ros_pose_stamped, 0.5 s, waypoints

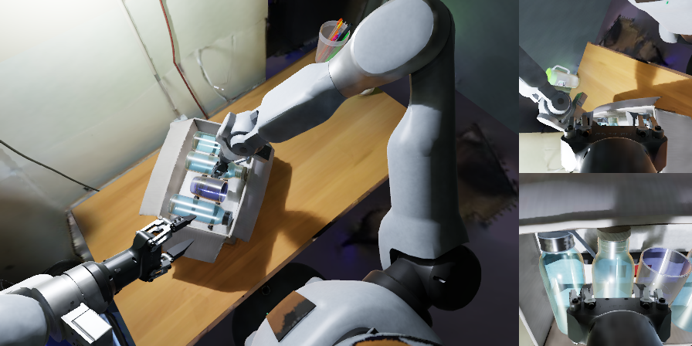R 517 -107 160, 33 24 -91, -60 80 0, 66. L 311 50 434, 8 -77 -64, -39 56 -73, 57. Camera 147 11 963, 30 -25 -92, -63 -77 0
right_pose: {position: {x: 0.5168, y: -0.1067, z: 0.1602}, orientation: {x: -0.307, y: 0.929, z: 0.065, w: 0.199}}
right_gripper: {position: 0.0658}
left_pose: {position: {x: 0.3113, y: 0.0505, z: 0.4337}, orientation: {x: 0.198, y: -0.883, z: 0.424, w: 0.049}}
left_gripper: {position: 0.0570}

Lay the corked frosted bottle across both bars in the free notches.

right_pose: {position: {x: 0.5201, y: -0.1055, z: 0.1593}, orientation: {x: -0.305, y: 0.928, z: 0.064, w: 0.203}}
right_gripper: {position: 0.0242}
left_pose: {position: {x: 0.3114, y: 0.0502, z: 0.4339}, orientation: {x: 0.198, y: -0.883, z: 0.423, w: 0.049}}
